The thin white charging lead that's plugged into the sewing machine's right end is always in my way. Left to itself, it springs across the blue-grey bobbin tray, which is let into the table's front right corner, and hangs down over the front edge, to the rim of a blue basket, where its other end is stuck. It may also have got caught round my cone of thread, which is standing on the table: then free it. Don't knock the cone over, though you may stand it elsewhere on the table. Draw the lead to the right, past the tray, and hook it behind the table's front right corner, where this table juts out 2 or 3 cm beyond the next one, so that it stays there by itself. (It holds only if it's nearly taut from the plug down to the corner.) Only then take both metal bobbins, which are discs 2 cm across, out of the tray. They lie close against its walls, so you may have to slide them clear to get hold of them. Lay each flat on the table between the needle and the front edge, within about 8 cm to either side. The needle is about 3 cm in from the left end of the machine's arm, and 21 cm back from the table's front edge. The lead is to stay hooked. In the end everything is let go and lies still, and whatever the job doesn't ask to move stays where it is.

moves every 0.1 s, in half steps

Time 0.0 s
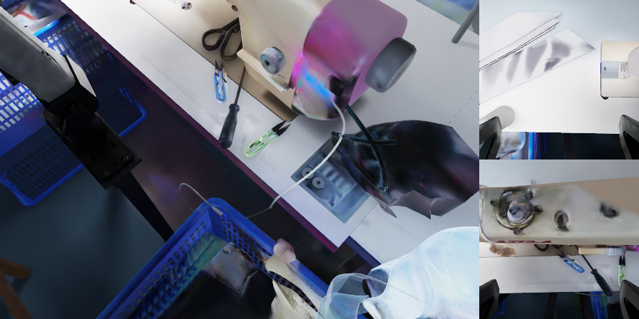C563 R489567373532589532571500430098 L414568447532589534574499432098

R499512472503500497460
R500522445505502494460
R495528424508500491460
R489518427512496487475
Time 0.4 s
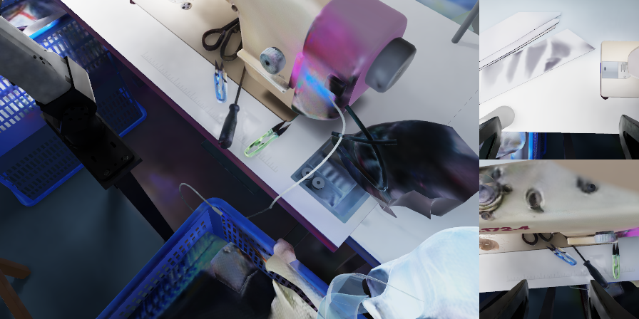C563 R490573362535589530566500425043 L414568447532589534574499432098

R491516434515490484485
R493518441514488485500
R496524444514486485500
R496524446514482485500
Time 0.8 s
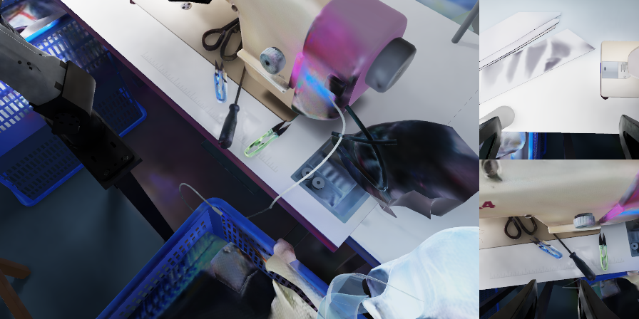C563 R489578347540586533563500422035 L414568447532589534574499432098

R496526446515482484500
R500528450516482483500
R502532455515480481500
R503534459515480481500
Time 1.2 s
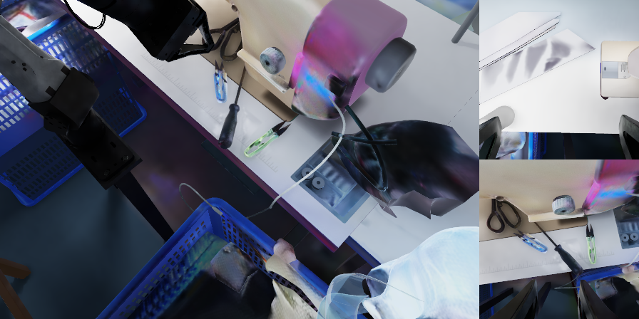C563 R490585334544582537562502422035 L414568447532589534574499432098

R509538462515480478500
R516546463516482480500
R520546464516484480500
R524548465516486477500
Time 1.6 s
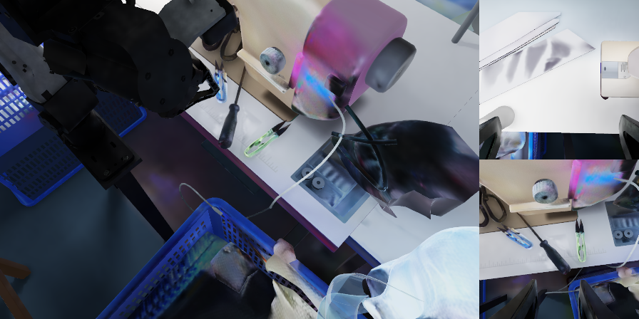C563 R491594325548577542564503423035 L414568447532589534574499432098

R527548465515488476500
R527550468515488476500
R530550465515490476500
R531550464515492476500
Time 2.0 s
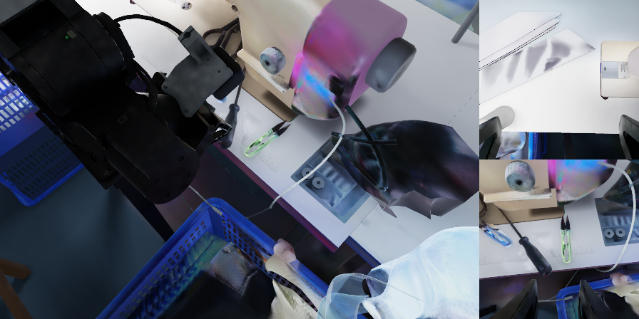C563 R495605316552571547565502424035 L414568447532589534574499432098

R531550464513494477500
R530550462513494477500
R531550461516496477500
R531550461516496477500
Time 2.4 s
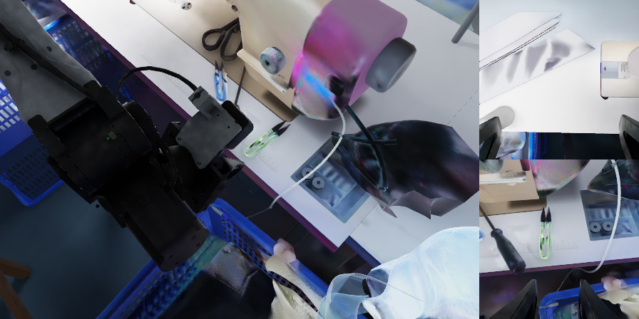C563 R499616308556565551566502425035 L414568447532589534574499432098

R530550462516496477500
R530548462515496478500
R530542462513498477500
R527520471509498479500
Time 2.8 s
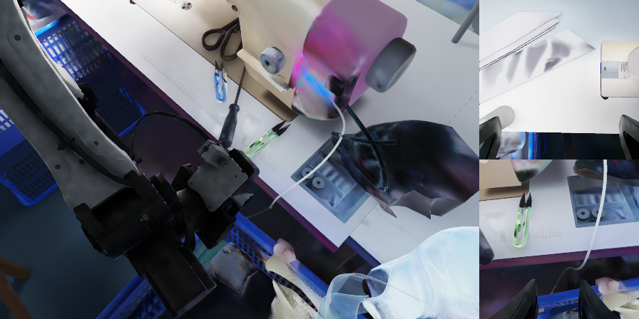C563 R502628301559559555566503425035 L414568447532589534574499432098

R523510475509500479500
R522506480511500483500
R519510480512500484500
R517508485514500488500
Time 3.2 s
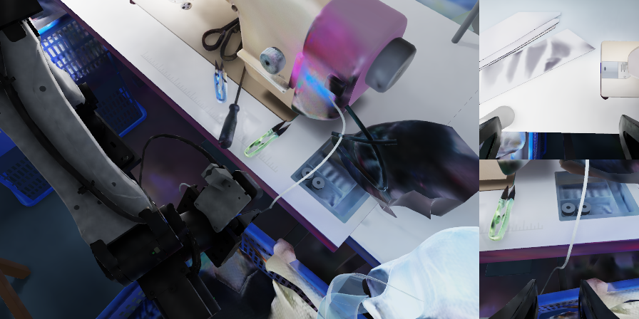C563 R505632297562556555566500425035 L414568447532589534574499432098

R512504490512500490500
R511498494512500490500
R510498495512500490500
R508498497514500491500
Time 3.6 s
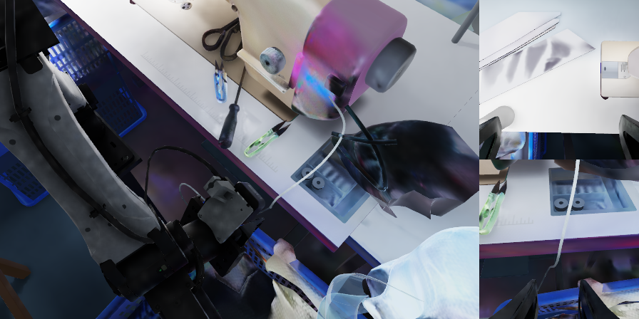C563 R506635295563553556567498426035 L414568447532589534574499432098

R507498496513502493500
R507498496514502494500
R506494500514502494500
R506490503514502494500
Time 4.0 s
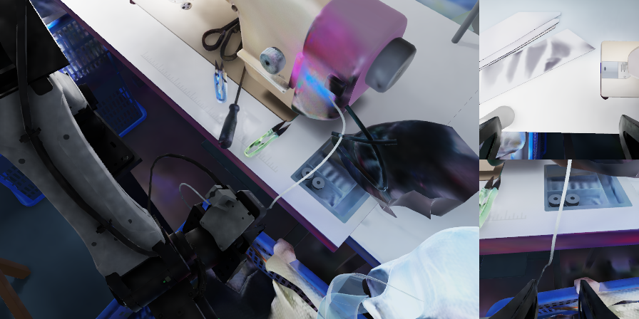C563 R507637293564552556567498425035 L414568447532589534574499432098

R503488508513502495500
R502486507513502495500
R500486508513502495500
R500486508514502497500
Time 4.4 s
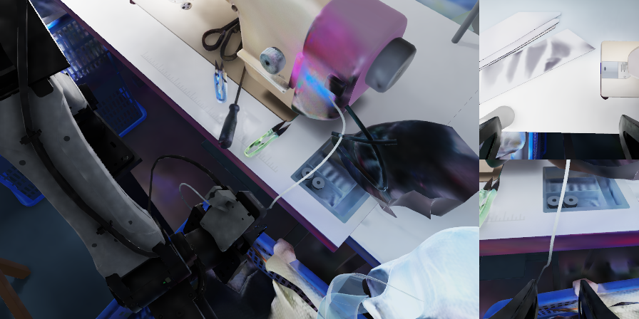C563 R507636293565551556566497425035 L414568447532589534574499432098

R499490510513500498500
R499494510510500501500
R499496507507500501500
R499498504
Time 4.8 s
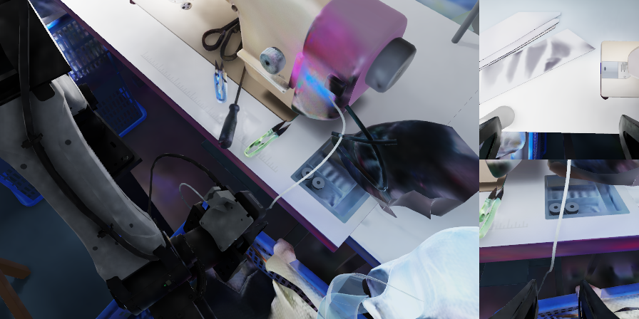C563 R507635294566548558566500425035 L414568447532589534574499432098

hold
hold
hold
hold
R504530507500500497500
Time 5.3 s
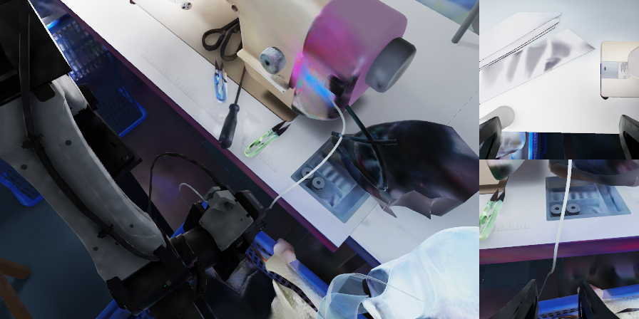C563 R507635294566547558566501425035 L414568447532589534574499432098

R509558517
R512582525503500494500
R511566521
R520554519498500493500
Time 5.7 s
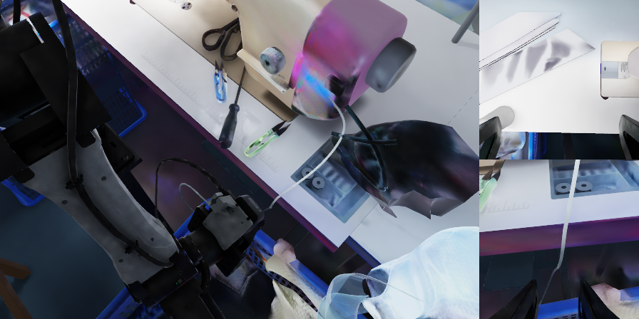C563 R507646297566546560566503425035 L414568447532589534574499432098

R526540516497502492500
R527540520500502492500
R523538519501502493500
R524528515500502494500
